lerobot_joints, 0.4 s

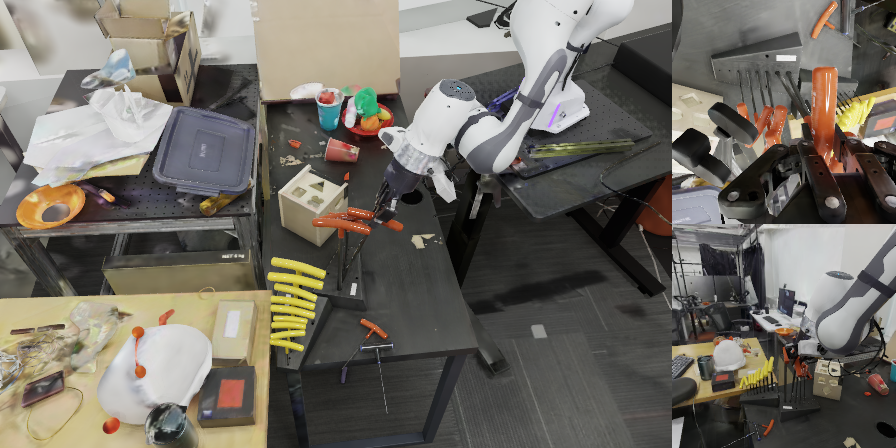R joints -125 -36 149 -122 24 174 38, 628 214 293, 43 -3 -90, 47 86 19, 20. Camera 1023 875 1167, -27 -59 -76, -91 41 0
{"j1.pos": -125.3, "j2.pos": -35.5, "j3.pos": 148.8, "j4.pos": -122.1, "j5.pos": 23.8, "j6.pos": 174.3, "j7.pos": 38.0, "grip.pos": 24}

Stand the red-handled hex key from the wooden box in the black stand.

{"j1.pos": -131.2, "j2.pos": -34.5, "j3.pos": 152.3, "j4.pos": -119.4, "j5.pos": 24.4, "j6.pos": 170.2, "j7.pos": 34.7, "grip.pos": 0}
